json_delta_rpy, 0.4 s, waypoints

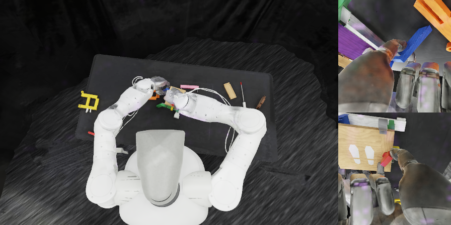R 455 -36 130, 10 -15 -98, -81 -59 0, 25, tips -44 -79 198, -43 -113 199, -24 -78 98, -3 -82 92, 18 -87 80. L 576 5 41, -6 -33 -94, 97 -24 2, 10, tips -40 84 192, -41 101 193, -25 75 101, -5 78 96, 15 80 86. Camera 42 -27 1288, 30 1 -96, 2 -100 -1

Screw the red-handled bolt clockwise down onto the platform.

{"right": {"position": {"x": -0.7, "y": -0.3, "z": -1.1}, "rotation": {"roll": 0.2, "pitch": 0.0, "yaw": -15.1}, "grip": 0.00, "thumb": {"thumb_x": 0.7, "thumb_y": -0.8, "thumb_z": -0.3}, "index": {"index_x": -0.2, "index_y": -0.7, "index_z": 0.2}, "ring": {"ring_x": 0.0, "ring_y": -0.1, "ring_z": -0.1}}, "left": {"rotation": {"roll": 0.1, "pitch": 0.0, "yaw": 0.1}, "grip": 0.00, "thumb": {"thumb_x": -0.2, "thumb_y": -0.4, "thumb_z": 0.2}, "little": {"little_x": -0.1, "little_y": 0.1, "little_z": -0.1}}}
